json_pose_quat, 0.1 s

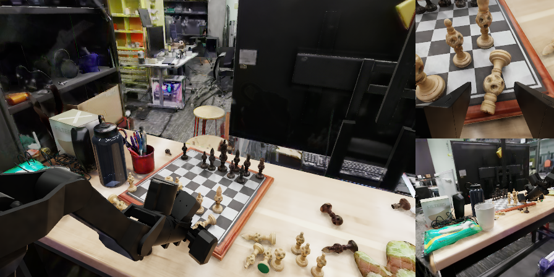R 410 -55 43, 77 -24 -59, -34 -94 -5, 49. Camera 5 -228 537, 83 31 -47, 37 -93 3
{"arm": {"position": [0.410, -0.055, 0.043], "rotation": [0.055, 0.878, -0.163, 0.447], "gripper": 0.049}}

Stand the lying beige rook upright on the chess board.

{"arm": {"position": [0.417, -0.057, 0.035], "rotation": [0.056, 0.877, -0.165, 0.448], "gripper": 0.050}}
